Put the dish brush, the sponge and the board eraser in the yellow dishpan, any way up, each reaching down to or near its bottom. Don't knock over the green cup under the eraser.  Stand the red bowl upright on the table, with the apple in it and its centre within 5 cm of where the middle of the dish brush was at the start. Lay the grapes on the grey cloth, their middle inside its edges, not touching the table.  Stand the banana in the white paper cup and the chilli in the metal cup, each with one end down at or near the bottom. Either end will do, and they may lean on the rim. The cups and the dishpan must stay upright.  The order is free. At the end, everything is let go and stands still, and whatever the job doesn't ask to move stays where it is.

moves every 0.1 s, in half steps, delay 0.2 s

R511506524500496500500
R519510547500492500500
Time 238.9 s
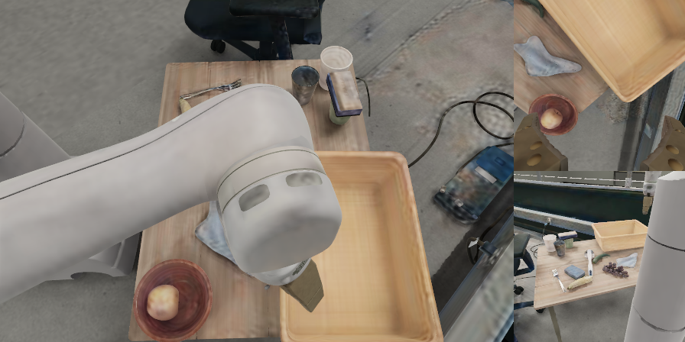C562 R504621275506600496424507564149e408546272

R533520582501484502493
R542526601501480502493e555496543
R549530619501478502491e566496553
R549524621499476502495
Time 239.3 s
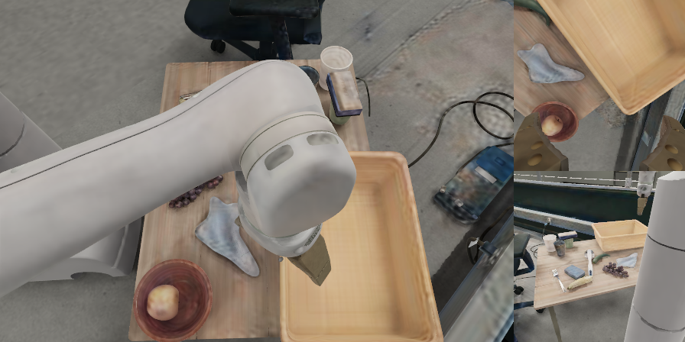C562 R511626291505600497417506556142e416547277

R549526628501476502492
R551532625501476502495
R551532627501476504492e575514569
R549532628501476504495e577512577
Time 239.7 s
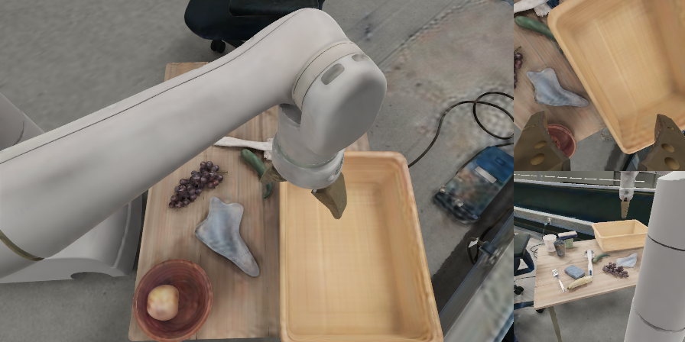C562 R521630315504600498409505542133e429548288

R551530627499476502492
R549530628501476502495
R549532626501476502492
R548534624499478502494
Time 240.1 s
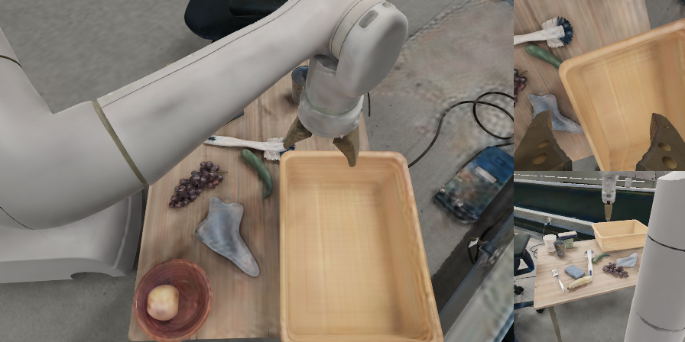C562 R531635339503600499404503527124e443553303

R547536626499478502492e568532604
R547536628499476504495e563534611
R549532626499476502492
R545536629501476502495
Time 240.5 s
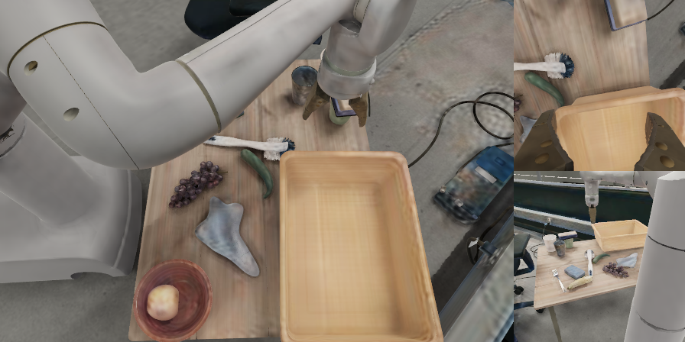C562 R542641363502600500401502511114e456562322

R543538629501476504492
R545538627499478504495
R540542618499480502493e540584634
R533546607499482502500e531598628
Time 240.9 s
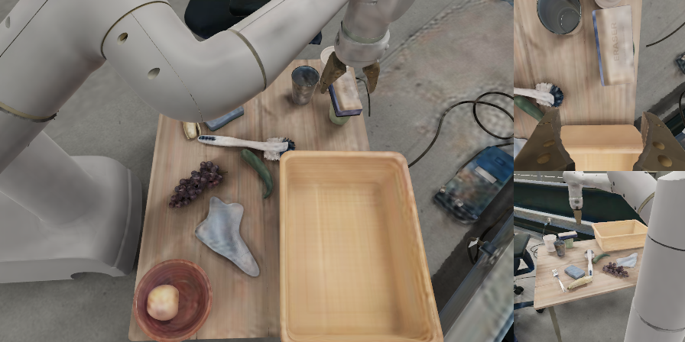C562 R551646387500600501400500496105e466575344

R523548560496490501500
R506560529496494501500
R499536504e501506504
R500510500e499492498
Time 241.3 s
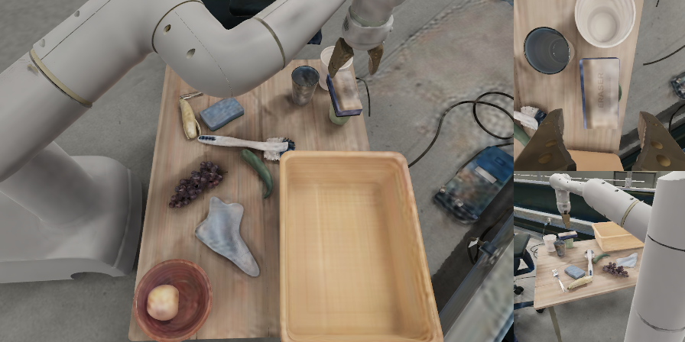C562 R555654398499600500401499489102e470586358

hold
hold
hold
hold
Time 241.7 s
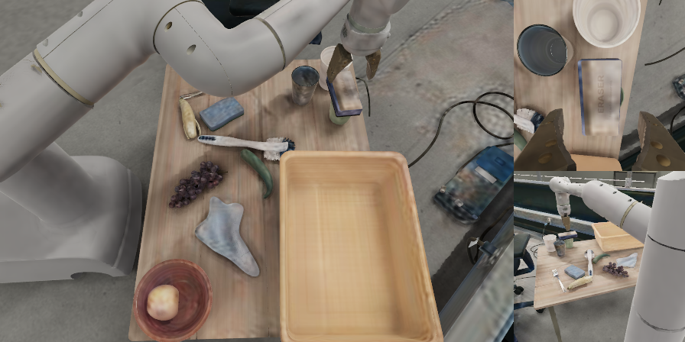C562 R555655397499600500401499489102e470587359

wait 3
R501524498
R503546495
R500558494
R500556494
R499548496e500502500
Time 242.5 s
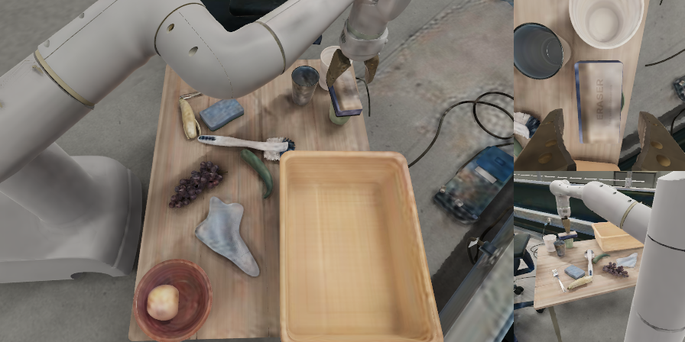C562 R555662398500600500401500488102e470588359

R499540496e501498502
R500518494498502499460
R499508498500502500460
R502498499500500500460
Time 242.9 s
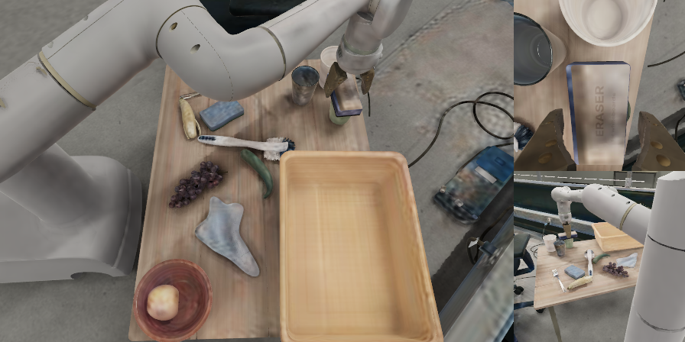C562 R555670397499600500401499489088e471589359

R500496500500500500460
R499500498500500500460
R500498500500500500460
R502478499
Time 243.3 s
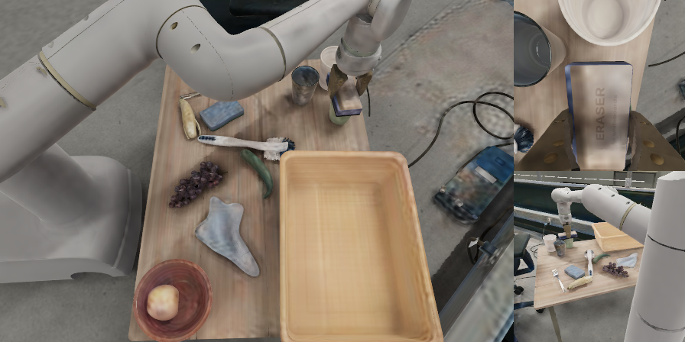C562 R555670397499600500401500489074e470589359

R500460500
R501448502
R501446502
R502452501
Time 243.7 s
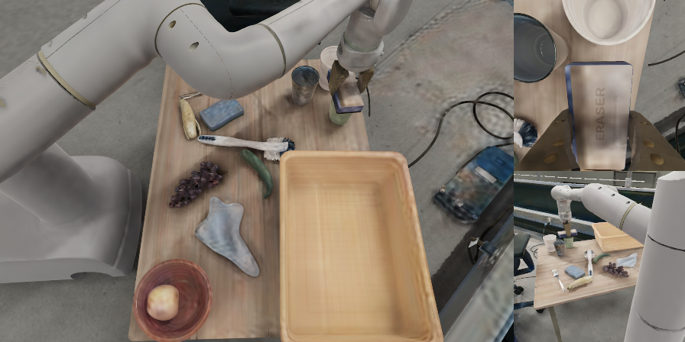C562 R555663397499600500401499489074e470588359

R502456501
R501476502e496484507
R501492502e495484505
R501496498
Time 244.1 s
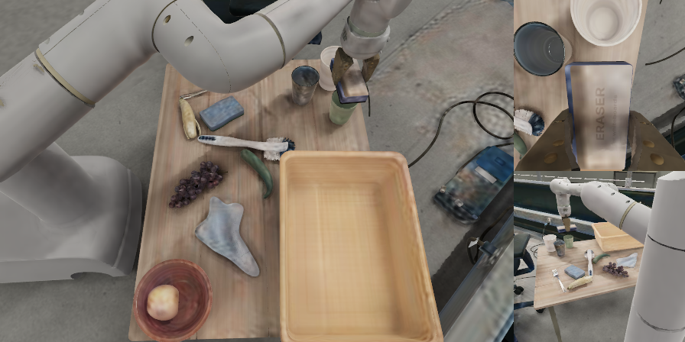C562 R555656397499600501401499489074e470586360

hold
hold
hold
hold
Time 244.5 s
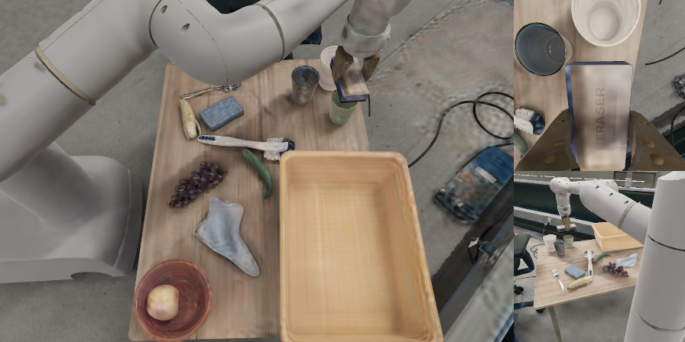C562 R555656397499600500401499489074e468581358

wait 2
R494492477
R489482453500502500490
R484462417
R479454398501504498490
R474454381502506499490
R472458375502506499490
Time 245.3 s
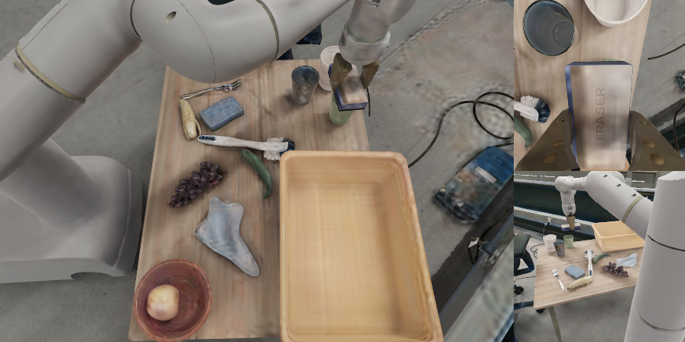C562 R551651381499600500400499490074e464570348

R473472369500506500490
R470478367499506498490
R470486367499506498490
R470490367502506499490
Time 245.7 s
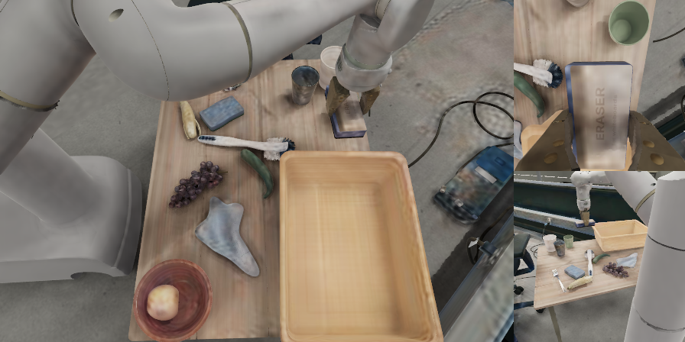C562 R546647359499600500400499493074e458558333

R470500367502508499490
R468506366500508500490
R471534377500506500490
R474560389500506500490
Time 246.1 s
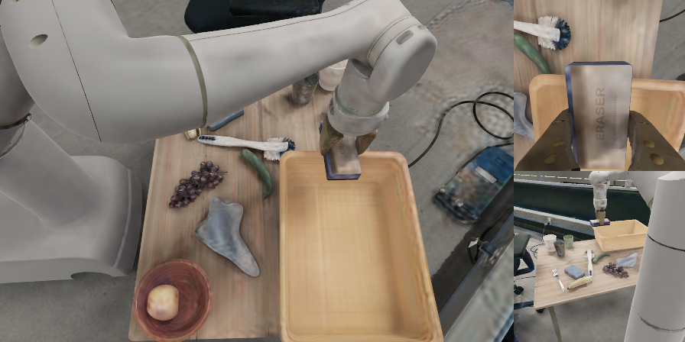C562 R539647333500600500400500497074e452553317

R479598429499506502490
R488624464499506502490
R492632492
R493626496501504502490
